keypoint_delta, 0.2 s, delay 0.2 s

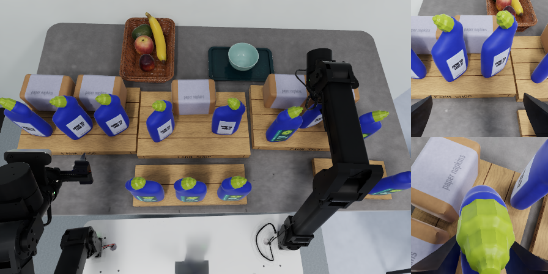R 417 724 412, 56 81 20, 35 -1 -94, 36. L -300 639 194, -2 62 78, 100 1 2, 87. Camera 932, 5 93 37, 100 -6 0

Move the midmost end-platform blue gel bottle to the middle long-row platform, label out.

R499494478506499479485500548 L500500500504499500495499500
